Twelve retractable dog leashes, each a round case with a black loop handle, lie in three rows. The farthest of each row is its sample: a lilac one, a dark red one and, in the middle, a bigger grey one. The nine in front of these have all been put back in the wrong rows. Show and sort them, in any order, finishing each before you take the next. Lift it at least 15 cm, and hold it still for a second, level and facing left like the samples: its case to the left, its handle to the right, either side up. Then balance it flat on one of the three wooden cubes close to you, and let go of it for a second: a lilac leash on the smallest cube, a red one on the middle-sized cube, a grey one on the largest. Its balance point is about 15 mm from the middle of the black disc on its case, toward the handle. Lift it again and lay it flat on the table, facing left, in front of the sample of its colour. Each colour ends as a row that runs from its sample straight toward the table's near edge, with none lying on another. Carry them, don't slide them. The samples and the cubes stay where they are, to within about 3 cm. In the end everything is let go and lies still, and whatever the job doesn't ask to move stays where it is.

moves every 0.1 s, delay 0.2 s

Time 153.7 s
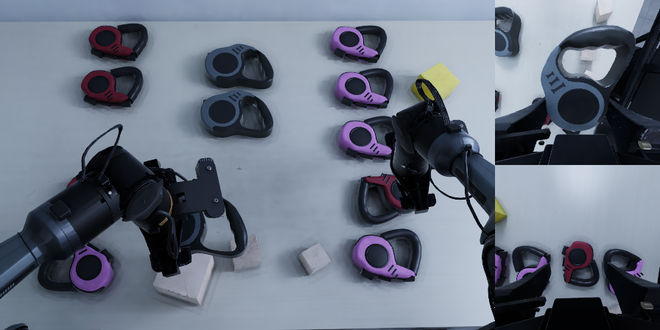C566 R582690323525597503509501400099 L478669296513599505522502402089

L506491496501500497490
L504494498
L503496500
L502497501
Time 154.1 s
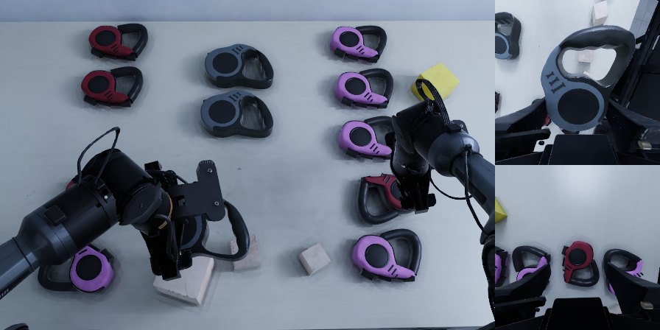C566 R582690323525597503509501400099 L479668294516599505521502402089

L501498501
hold
hold
hold
